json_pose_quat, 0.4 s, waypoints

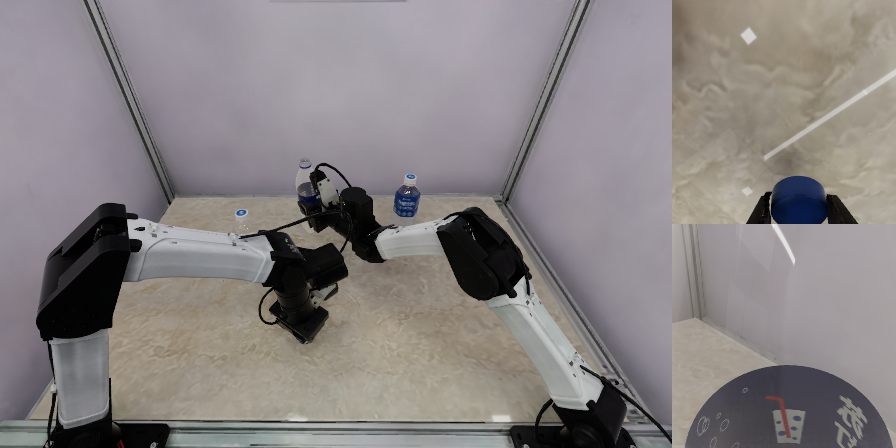R 523 76 148, 75 66 -4, 66 -75 8, 56. L 195 71 44, 8 -6 -100, -61 -80 0, 29. Camera -173 -1 652, 76 1 -65, 1 -100 -1
{"right": {"position": [0.523, 0.076, 0.148], "rotation": [0.217, -0.667, -0.279, -0.656], "gripper": 0.056}, "left": {"position": [0.195, 0.071, 0.044], "rotation": [0.017, 0.946, -0.319, 0.045], "gripper": 0.029}}

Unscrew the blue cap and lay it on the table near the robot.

{"right": {"position": [0.523, 0.082, 0.102], "rotation": [0.242, -0.689, -0.269, -0.628], "gripper": 0.045}, "left": {"position": [0.179, 0.083, 0.017], "rotation": [-0.001, 0.938, -0.346, 0.002], "gripper": 0.018}}
